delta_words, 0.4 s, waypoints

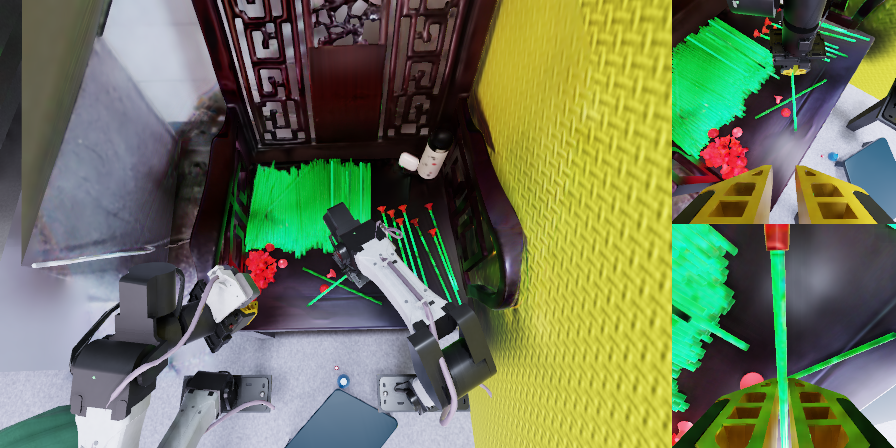R 31 836 205, -1 100 4, 61 3 -79, 4. L -167 625 96, 58 71 39, 58 -2 -81, 13. Camera 906, -2 93 36, 100 2 0

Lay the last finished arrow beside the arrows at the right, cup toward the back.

R right 46 down 3 away 31 ccw 30 tipright 2 close 4 L right 0 tipaway 0 close 1
